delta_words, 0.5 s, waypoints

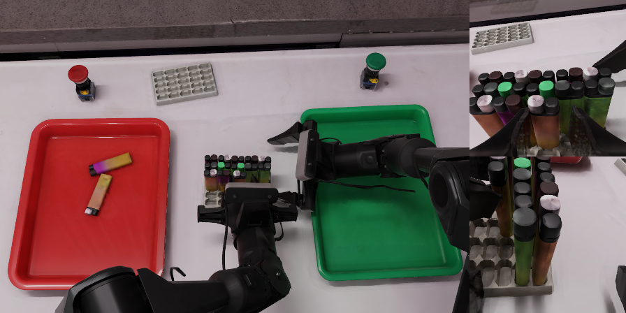R 67 844 380, -84 52 14, 9 -12 99, 100. L 11 803 334, -11 42 90, 99 13 6, 30. Camera 871, 0 90 43, 100 0 0

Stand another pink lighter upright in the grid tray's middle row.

R right 4 down 5 near 1 tipright 1 open 1 L left 1 up 11 near 17 tipaway 1 close 2
